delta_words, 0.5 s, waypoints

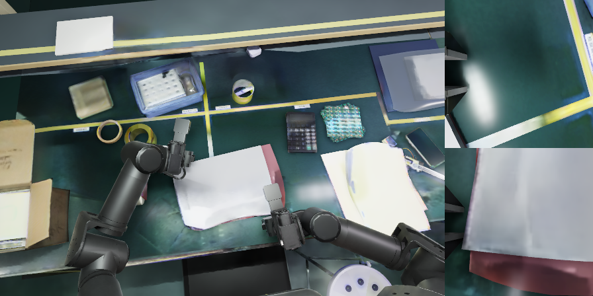R 170 939 25, -3 99 13, 97 0 25, 24. L -139 939 258, 5 96 29, 98 0 -19, 31. Camera 960, 0 95 30, 100 0 0

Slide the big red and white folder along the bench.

R right 20 away 14 tipnear 1 ccw 7 open 1 L left 12 down 1 near 57 tipnear 2 ccw 9 close 1
